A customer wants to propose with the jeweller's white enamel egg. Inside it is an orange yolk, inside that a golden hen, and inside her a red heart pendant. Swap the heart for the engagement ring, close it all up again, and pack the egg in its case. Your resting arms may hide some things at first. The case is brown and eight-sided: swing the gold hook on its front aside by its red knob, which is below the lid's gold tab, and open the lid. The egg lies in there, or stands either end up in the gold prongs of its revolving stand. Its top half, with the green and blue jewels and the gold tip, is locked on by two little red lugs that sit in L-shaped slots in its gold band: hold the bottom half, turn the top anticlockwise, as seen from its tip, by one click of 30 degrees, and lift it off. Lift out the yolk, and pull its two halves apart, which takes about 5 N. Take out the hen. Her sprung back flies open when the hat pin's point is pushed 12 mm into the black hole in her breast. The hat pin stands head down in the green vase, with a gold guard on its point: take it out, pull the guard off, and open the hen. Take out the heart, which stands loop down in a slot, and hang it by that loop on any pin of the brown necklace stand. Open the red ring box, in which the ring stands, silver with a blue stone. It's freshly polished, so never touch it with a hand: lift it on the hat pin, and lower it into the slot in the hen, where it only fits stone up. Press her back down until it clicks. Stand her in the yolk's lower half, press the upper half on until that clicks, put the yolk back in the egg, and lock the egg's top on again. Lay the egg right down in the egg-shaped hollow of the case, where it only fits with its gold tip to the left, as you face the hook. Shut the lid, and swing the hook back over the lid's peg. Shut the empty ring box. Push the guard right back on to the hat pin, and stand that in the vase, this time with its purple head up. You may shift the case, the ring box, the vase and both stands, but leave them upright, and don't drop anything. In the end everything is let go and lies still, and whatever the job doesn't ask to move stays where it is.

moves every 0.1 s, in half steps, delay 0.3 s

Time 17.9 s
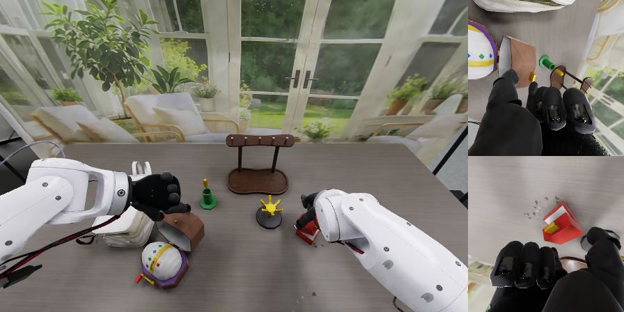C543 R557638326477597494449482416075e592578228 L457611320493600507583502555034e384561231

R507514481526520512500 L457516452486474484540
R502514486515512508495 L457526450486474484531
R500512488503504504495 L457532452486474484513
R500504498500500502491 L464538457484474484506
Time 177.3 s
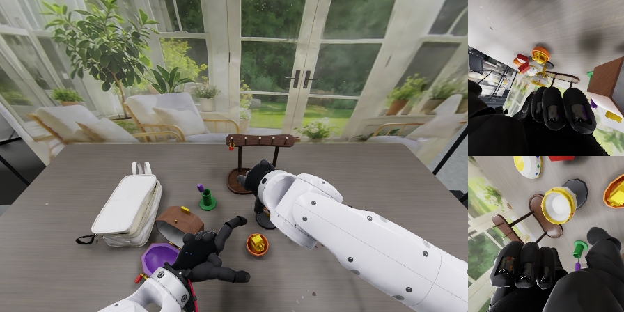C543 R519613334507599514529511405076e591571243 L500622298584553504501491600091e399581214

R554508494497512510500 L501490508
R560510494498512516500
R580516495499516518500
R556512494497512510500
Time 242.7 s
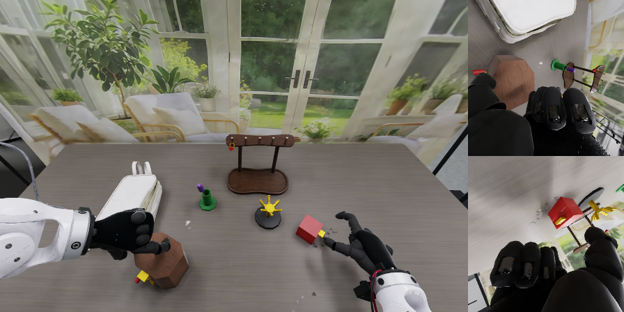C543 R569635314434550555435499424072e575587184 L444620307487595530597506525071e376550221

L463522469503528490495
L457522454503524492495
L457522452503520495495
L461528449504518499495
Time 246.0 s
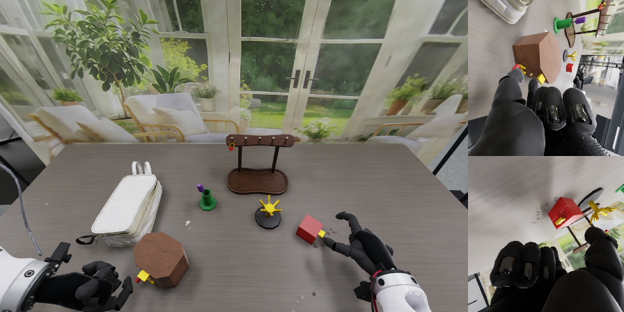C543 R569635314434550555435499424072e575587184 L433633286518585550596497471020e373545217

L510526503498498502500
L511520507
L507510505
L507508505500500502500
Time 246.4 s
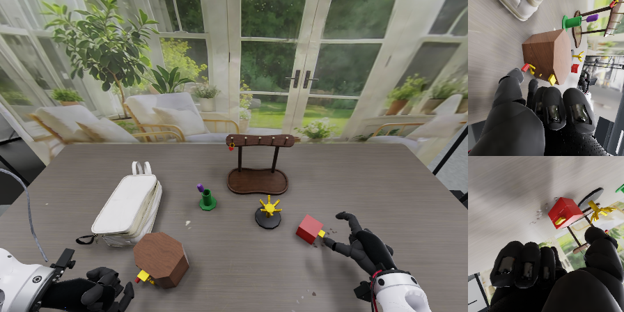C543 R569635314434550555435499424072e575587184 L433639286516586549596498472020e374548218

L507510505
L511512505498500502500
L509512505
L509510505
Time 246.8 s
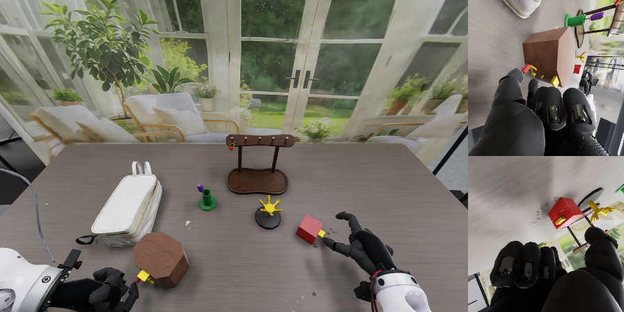C543 R569635314434550555435499424072e575587184 L435641286515586549596499472020e376550219

L505506503
hold
hold
hold
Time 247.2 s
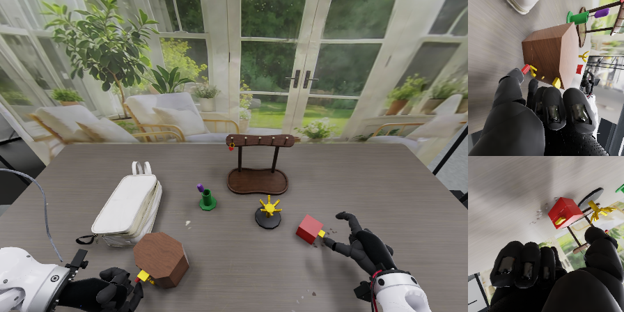C543 R569635314434550555435499424072e575587184 L436643287515586548596499471020e376552219

L499512510500498502500
L500522516500496502500
L502522516
L504520514
L507516507
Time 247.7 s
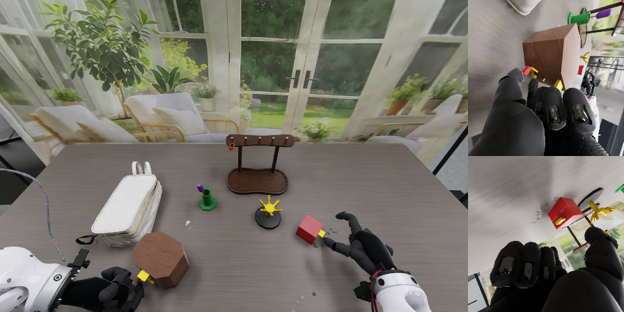C543 R569635314434550555435499424072e575587184 L436645288514586548596500473020e377554220

L512514500
L512502496
L510492497
L511486494
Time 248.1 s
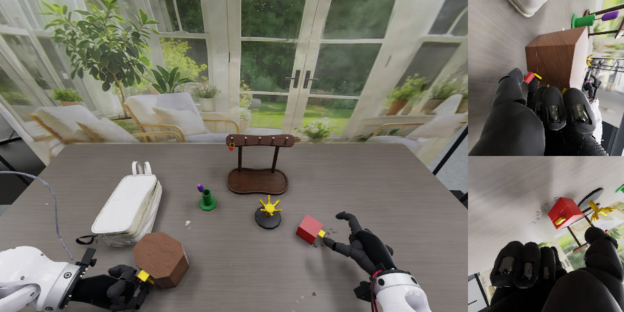C543 R569635314434550555435499424072e575587184 L438649290513587548596500473020e379557221

L511484494
L513484492
L513484494
L515486492
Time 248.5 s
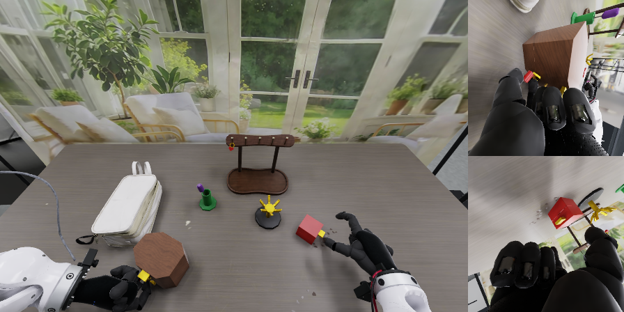C543 R569635314434550555435499424072e575587184 L439647289513587548596501474020e378556221

L515486492
L517488492
L517490492
L513492494
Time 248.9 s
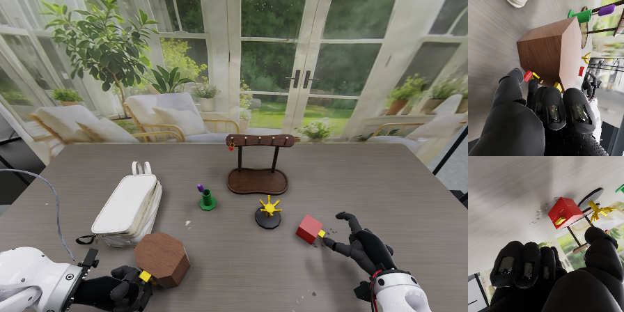C543 R569635314434550555435499424072e575587184 L441645288513587548596501474020e378554220

L513494494
L513494492
L513494492
L507498493
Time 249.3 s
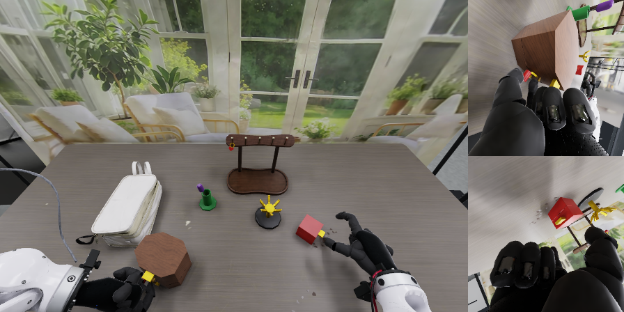C543 R569635314434550555435499424072e575587184 L443643287513587549596501474020e377554220

L505500495
L503500495
L504500497
L504500497
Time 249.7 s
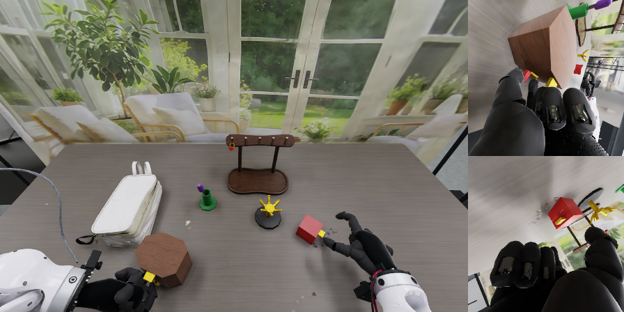C543 R569635314434550555435499424072e575587184 L445643286513586548596500473020e377554220

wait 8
L496504503500512500500
L493508505500522500500
L493506511502518502500
L499504508502512502500
L506498501502508500500
L508494501
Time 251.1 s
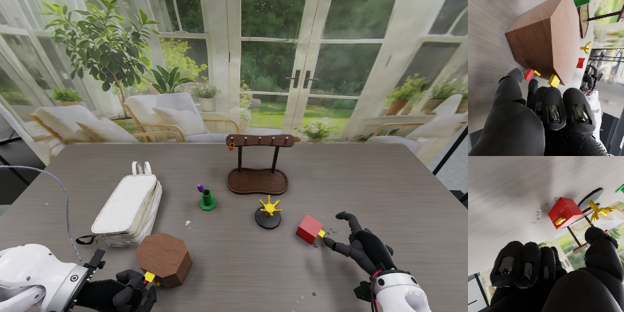C543 R569635314434550555435499424072e575587184 L444644286518587546593500463020e378555222

L510492499
L510492499
L504496499
hold
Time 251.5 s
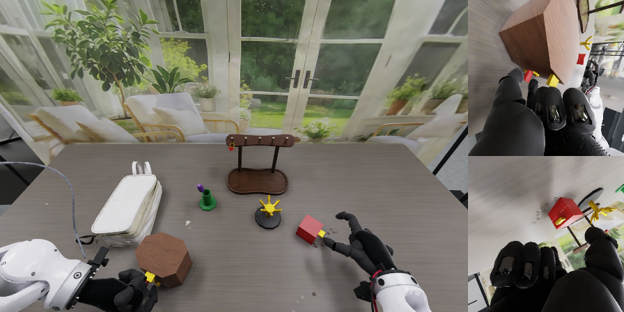C543 R569635314434550555435499424072e575587184 L447643286520586546592500460020e379556223

hold
hold
L489500495
L482500490
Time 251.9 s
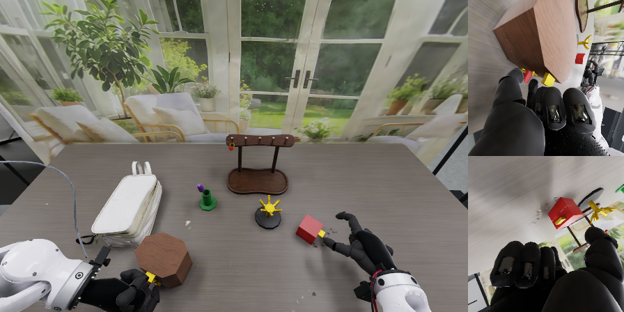C543 R569635314434550555435499424072e575587184 L447643285520586546591500460020e379556222

L477496477
L479490469
L484492472
L479480469
L471466464
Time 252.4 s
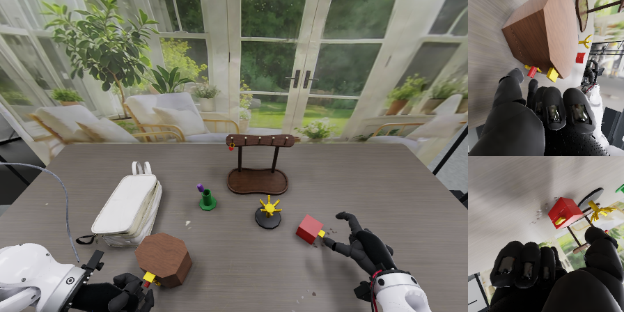C543 R569635314434550555435499424072e575587184 L443642282520586546592501460020e377552220

L478476475
L493492493
hold
hold
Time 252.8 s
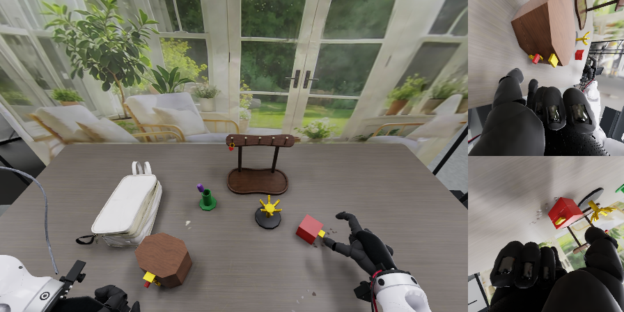C543 R569635314434550555435499424072e575587184 L439638275520587546591501460020e374546217

hold
hold
hold
hold
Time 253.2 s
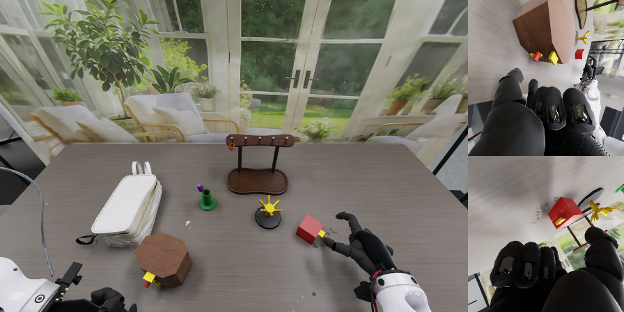C543 R569635314434550555435499424072e575587184 L439637275520587546591501459020e373544217

hold
hold
hold
hold
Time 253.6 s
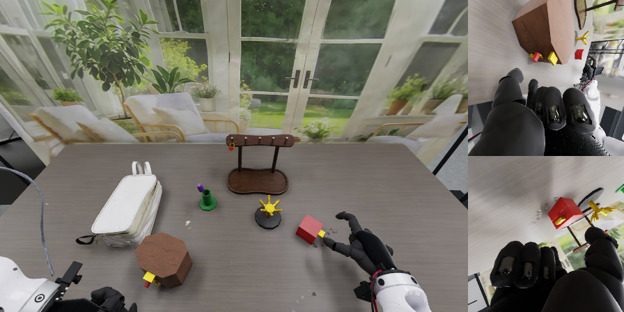C543 R569635314434550555435499424072e575587184 L439637276520586546591501460020e373544217

hold
hold
hold
hold
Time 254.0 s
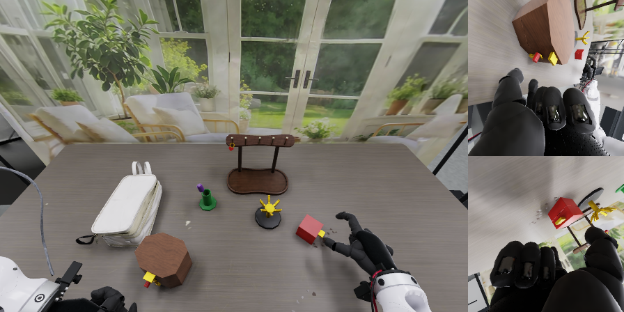C543 R569635314434550555435499424072e575587184 L439637276520586546591501460020e373544217

done
